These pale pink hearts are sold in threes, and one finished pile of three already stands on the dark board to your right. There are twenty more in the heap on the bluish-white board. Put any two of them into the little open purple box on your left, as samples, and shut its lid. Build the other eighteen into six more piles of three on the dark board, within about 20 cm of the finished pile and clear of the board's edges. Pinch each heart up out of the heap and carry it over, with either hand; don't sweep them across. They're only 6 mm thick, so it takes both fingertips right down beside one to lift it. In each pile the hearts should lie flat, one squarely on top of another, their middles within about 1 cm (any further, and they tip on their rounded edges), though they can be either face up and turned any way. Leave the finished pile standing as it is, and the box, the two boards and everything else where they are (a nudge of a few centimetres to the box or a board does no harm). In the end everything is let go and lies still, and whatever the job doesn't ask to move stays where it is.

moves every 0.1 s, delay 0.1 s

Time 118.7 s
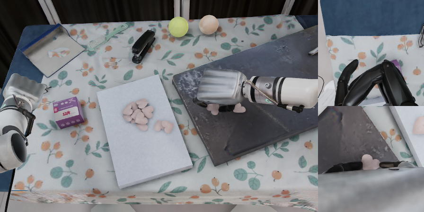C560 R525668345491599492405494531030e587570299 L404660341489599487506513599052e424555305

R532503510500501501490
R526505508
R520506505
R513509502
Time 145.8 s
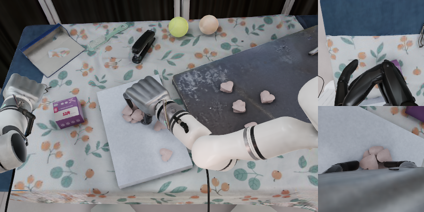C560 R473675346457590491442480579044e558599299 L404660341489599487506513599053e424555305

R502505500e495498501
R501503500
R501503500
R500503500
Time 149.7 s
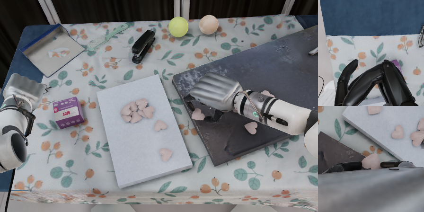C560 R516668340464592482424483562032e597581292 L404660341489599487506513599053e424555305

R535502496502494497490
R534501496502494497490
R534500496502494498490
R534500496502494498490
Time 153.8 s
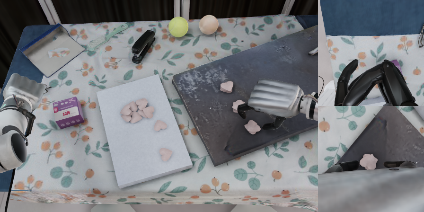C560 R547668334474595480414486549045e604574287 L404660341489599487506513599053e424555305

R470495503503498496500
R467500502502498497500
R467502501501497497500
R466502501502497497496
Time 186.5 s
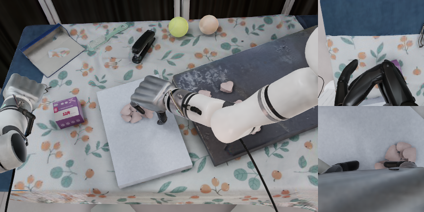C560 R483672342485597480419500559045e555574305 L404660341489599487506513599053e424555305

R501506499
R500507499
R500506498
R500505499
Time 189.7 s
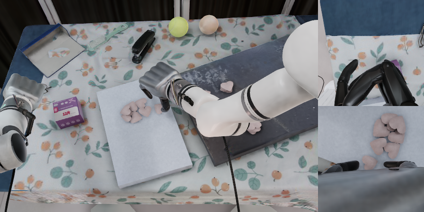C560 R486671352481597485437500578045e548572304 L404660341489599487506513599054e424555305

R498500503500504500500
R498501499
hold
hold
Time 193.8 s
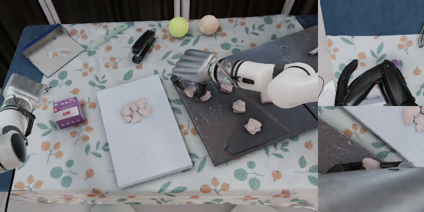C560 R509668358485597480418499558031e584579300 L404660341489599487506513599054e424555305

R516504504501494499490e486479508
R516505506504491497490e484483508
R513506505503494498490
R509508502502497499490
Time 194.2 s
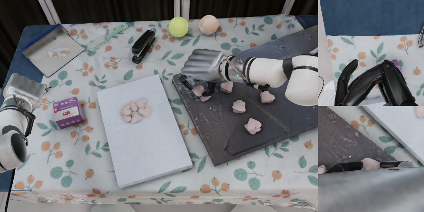C560 R515670359486597479415499553031e582577301 L404660341489599487506513599054e424555305

R507507500501497499490
R505505500
R504506500
R501507499
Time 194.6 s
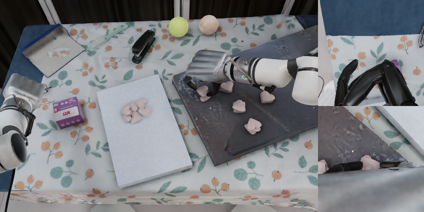C560 R517672360487597480414499551031e581578301 L404660341489599487506513599054e424555305

R503508499
R503506499499500500514
R502503498499500500506
R501501499
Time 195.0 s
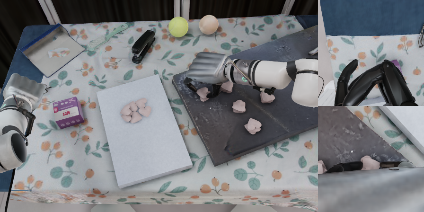C560 R518674360487597480414499551031e581579301 L404660341489599487506513599054e424555305

hold
hold
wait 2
R501500499500500500522
R501498500500500500522
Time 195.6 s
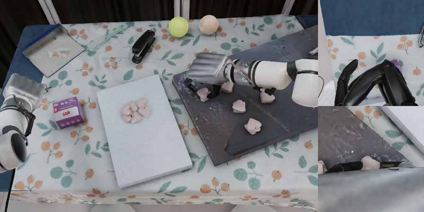C560 R518674360487597480414500551034e581579301 L404660341489599487506513599054e424555305

R501498500500500500512
R501499501501500500505
hold
hold
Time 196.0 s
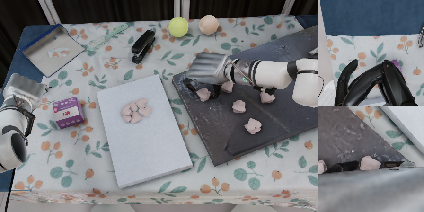C560 R518674360488597480414499550044e581579301 L404660341489599487506513599054e424555305

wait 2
R499492499500499498500
R499484499500498497500
R490478500503495494500
R483480497504492490500
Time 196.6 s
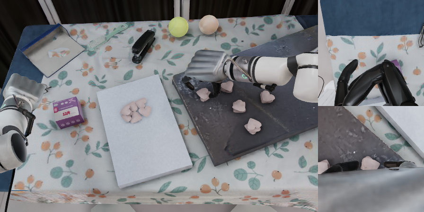C560 R517670359492598480413502549044e580575302 L404660341489599487506513599054e424555305

R472487493503491491500
R471495494504491490500
R470502491504491489496
R467503490504491490500
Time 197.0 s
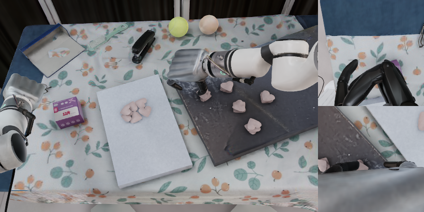C560 R507666357508599485409513538044e572567304 L404660341489599487506513599054e424555305

R468504490502495494500
R468503491501497497500
R469503491
R470503491
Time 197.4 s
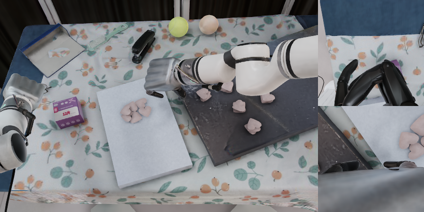C560 R494667353517598489407520532044e562569305 L404660341489599487506513599054e424555305

R482503494
R487504496
R486504497
R484503495
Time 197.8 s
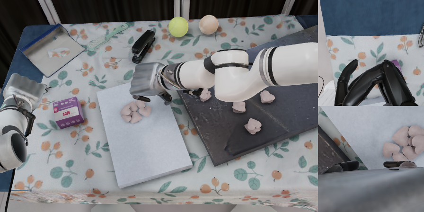C560 R486669351517598488407520532044e559573305 L404660341489599487506513599054e424555305

R488503497
R490502498e496510499
R491503497
R493504497
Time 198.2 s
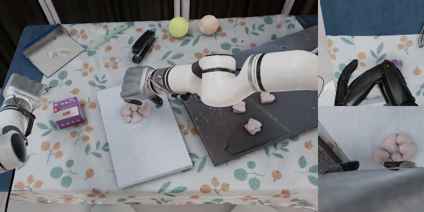C560 R481670350517598489407520531044e557577305 L404660341489599487506513599054e424555305

R494504498
R493503498
R493502498
R496501499
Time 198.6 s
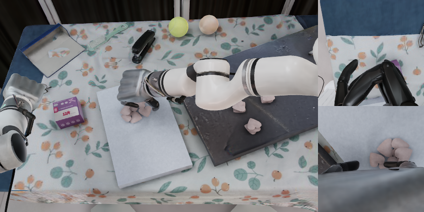C560 R478671349517598488407520532044e555579305 L404660341489599487506513599054e424555305

hold
hold
hold
R499503501
R499506500
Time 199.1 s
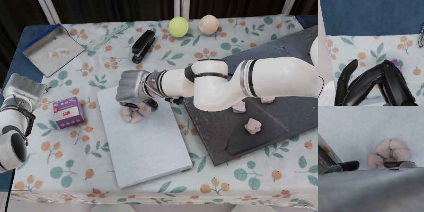C560 R478671349517598488407520532044e555580305 L404660341489599487506513599054e424555305

R500505499
R500505499
R501506501
R501506500
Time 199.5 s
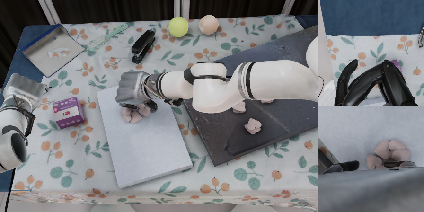C560 R477673349517598488407520532044e554581304 L404660341489599487506513599054e424555305

R501504500
R501504500
R503504499
R506504498
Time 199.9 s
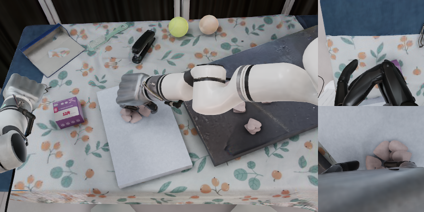C560 R478675349517598489407520532044e554583304 L404660341489599487506513599054e424555305

R506502498
R506502498
R507501498
R508500499
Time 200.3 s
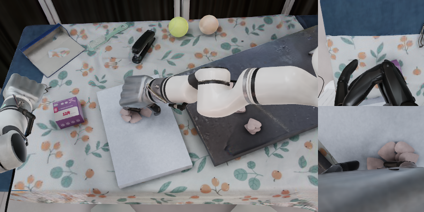C560 R480676348517598489407520531044e557585304 L404660341489599487506513599054e424555305

R505496501501501502500
R502493502502501505500
R501494501503500506500
R501496500502500504500
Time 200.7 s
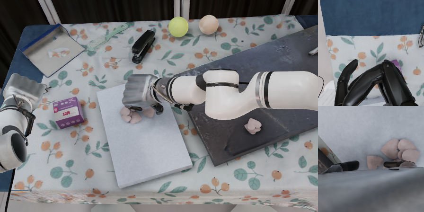C560 R481674348512599491407515532044e563589303 L404660341489599487506513599054e424555305

R499496501502500506500
R497495502502500509500
R497496501503500510500
R497497500502500506500
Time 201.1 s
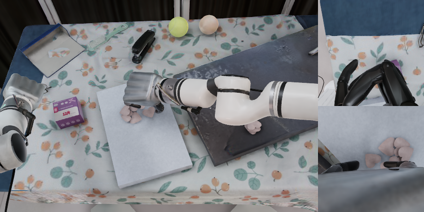C560 R480672348502600494406504533044e569595300 L404660341489599487506513599054e424555305

hold
hold
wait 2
R499503500501498500500
R499506500502496500500
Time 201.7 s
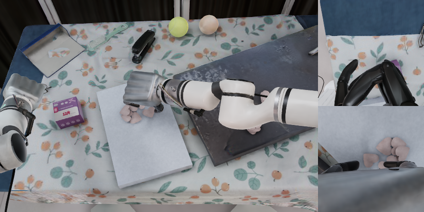C560 R480671348499600496405500532044e571598298 L404660341489599487506513599054e424555305

R500506500501497500500
R500504501501497500500
R501506502502496499500
R501505501502497499500
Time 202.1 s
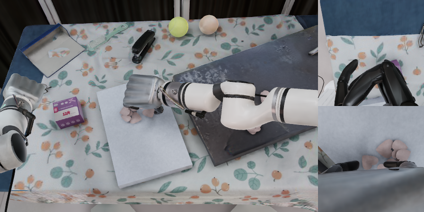C560 R479674348499600498404500527044e570597299 L404660341489599487506513599054e424555305

R500504501502497500500
R500506501502497500500
R500506500
R499504499
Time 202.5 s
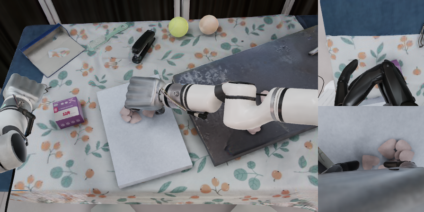C560 R480676349499600500403499524044e569597299 L404660341489599487506513599054e424555305

R500503500
R500504500
R500504500
R500504500
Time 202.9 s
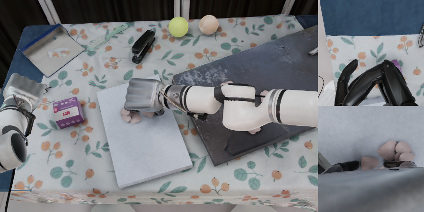C560 R479677349499600500403499524044e568598299 L404660341489599487506513599054e424555305

R500500500
R500500500
hold
hold
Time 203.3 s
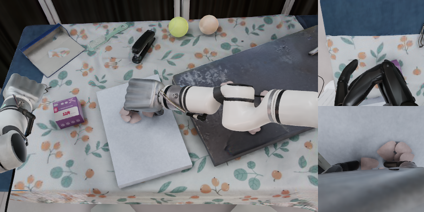C560 R479677349499600500403499523044e568598299 L404660341489599487506513599054e424555305

R501501501500500500485
R501502501500500500485
R501502501500501500482
R499501499500500501488
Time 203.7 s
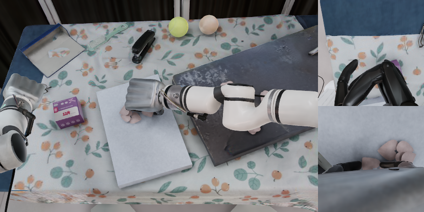C560 R479678349499600500403499523032e568598299 L404660341489599487506513599054e424555305

R500501499500500501490
R500500499500500500490
R500500500500500500491
R500497500
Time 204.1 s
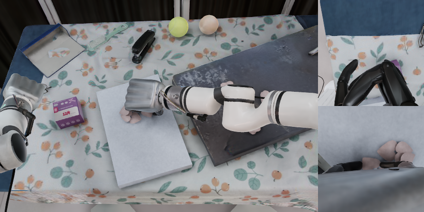C560 R479678349499600500403499524031e568598299 L404660341489599487506513599054e424555305

R500493500
R501483501
R501474502
R500482503
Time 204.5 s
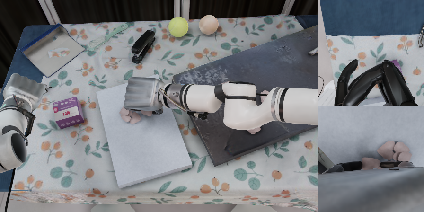C560 R479673348499600500403499523031e570596300 L404660341489599487506513599054e424555305

R500494502
hold
hold
hold
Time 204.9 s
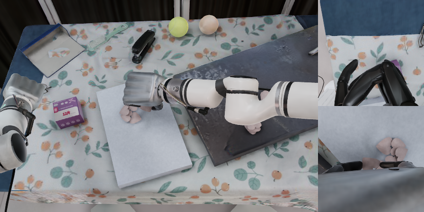C560 R479671349499600501403499523031e572594300 L404660341489599487506513599054e424555305

hold
R511496499
R522493498
R531495499
R533498498
R533499498501500500490
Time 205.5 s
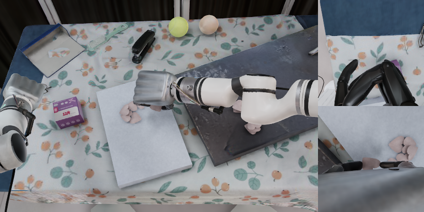C560 R488668347498600500403498523031e579591299 L404660341489599487506513599054e424555305

R534500498
R533500497501500501490
R533501497
R533501497
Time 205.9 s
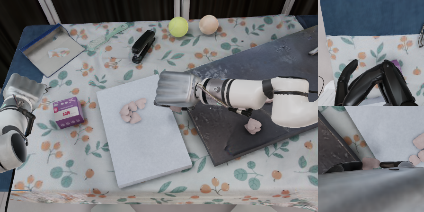C560 R501668346497600501403497523031e590589295 L404660341489599487506513599054e424555305

R533501497501500500490
R533501497
R533502496501500500490
R519501498
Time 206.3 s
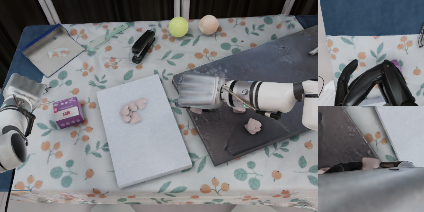C560 R514668344497600502403496523031e598586291 L404660341489599487506513599054e424555305

R515506497
R516509497
R520511499
R512510499
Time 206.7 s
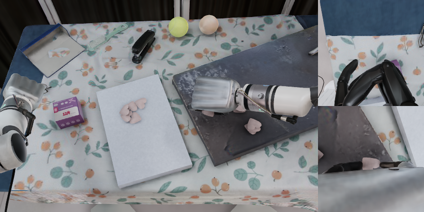C560 R521670343497600503403496523031e601585288 L404660341489599487506513599054e424555305

R507510499
R504510498
R503509498
R502507498
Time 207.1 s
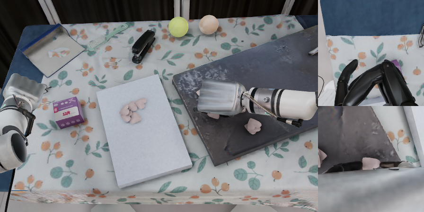C560 R524674343497600503403496523031e601587287 L404660341489599487506513599054e424555305

R502507498
R501507498
R501507499
R500504499501500501514
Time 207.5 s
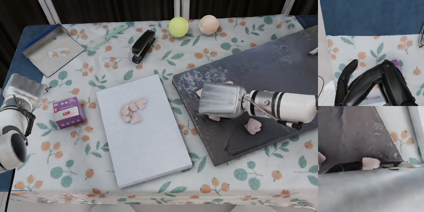C560 R525676343497600503403496523031e601589287 L404660341489599487506513599054e424555305

R500502499501500501506
hold
hold
hold
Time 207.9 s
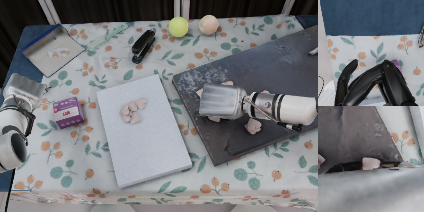C560 R525677343496600504403495523031e601590287 L404660341489599487506513599054e424555305

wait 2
R500499500500500500522
R500498500500500500522
R500498500500500499512
R501499500500500499505
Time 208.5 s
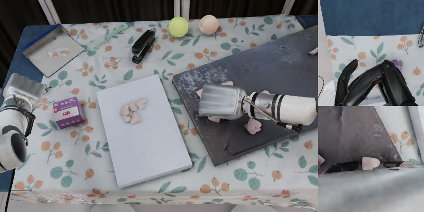C560 R525677343496600504403495523043e601590287 L404660341489599487506513599054e424555305

hold
hold
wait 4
R499491500499502501500
R499482501498503501500
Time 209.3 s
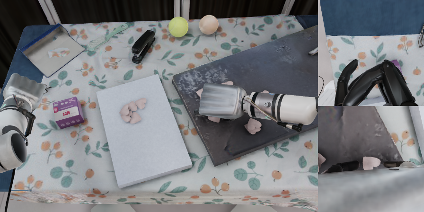C560 R525676342497600503403496523044e602589287 L404660341489599487506513599054e424555305

R490479505497507501500
R481480508496510501500
R471488507494510503500
R470499508494511502500
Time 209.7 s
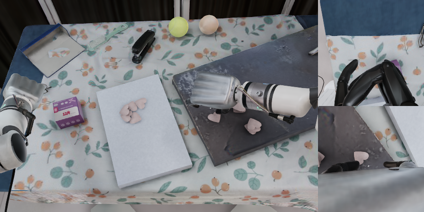C560 R518667345494600499406495533044e602589286 L404660341489599487506513599054e424555305

R467503506494511502496
R466503505493511503500
R468504507493511502500
R468504508494511503500
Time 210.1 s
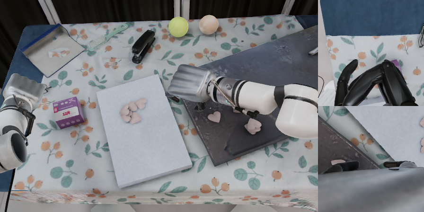C560 R505668348490599492413496548044e593603286 L404660341489599487506513599054e424555305

R467503507495510502500
R466503507495510502500
R466502507495510502500
R468503506495509502500
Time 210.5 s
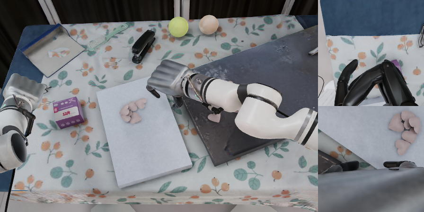C560 R491669352484598485421497562044e579614286 L404660341489599487506513599054e424555305

R480502504497505501500e478499507
R484503503497505500500e483494509
R485504506498505499500
R482503503498504500500
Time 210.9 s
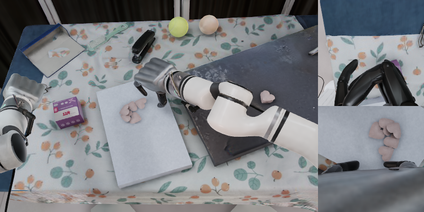C560 R483670354481596481428499570044e568615288 L404660341489599487506513599054e424555305

R485502502498504501500
R490504502e491492507
R492505502e495489509
R496505504501500499500
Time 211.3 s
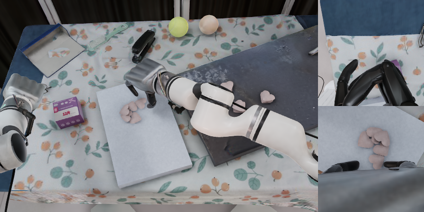C560 R477671355478595479432500573044e561614289 L404660341489599487506513599054e424555305

R495504502
R494505500
R493504501500501500500e494491507
R495503501e496489509
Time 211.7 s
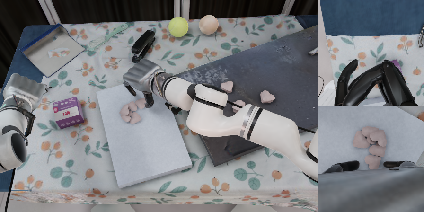C560 R475673356477595479433500574044e559613291 L404660341489599487506513599054e424555305

R500500502
hold
hold
hold
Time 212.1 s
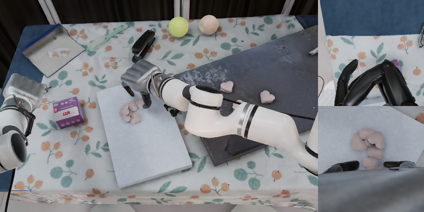C560 R474673356478596480433500574044e558611292 L404660341489599487506513599054e424555305

hold
R501506501
R501511501
R500511499
R499508498
R499505499499500500485e499496503
